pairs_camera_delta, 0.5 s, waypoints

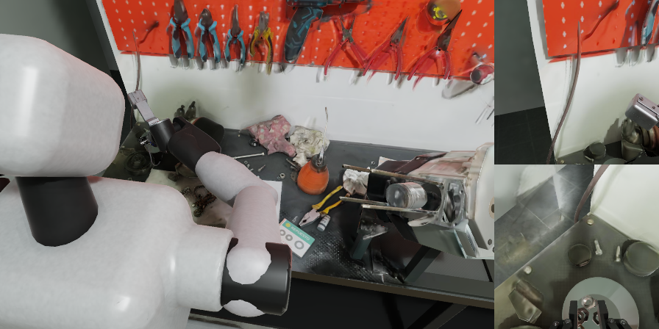R -328 -87 1081, -43 -1 90, 83 -41 39, 19. L -455 -141 903, 40 -45 80, 91 32 -28, 70. Camera 769, 0 -69 -72

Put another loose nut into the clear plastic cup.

R: position x=+17 y=-4 z=-29 rotation rx=+0.3 ry=+1.7 rz=+1.8 grip=-1
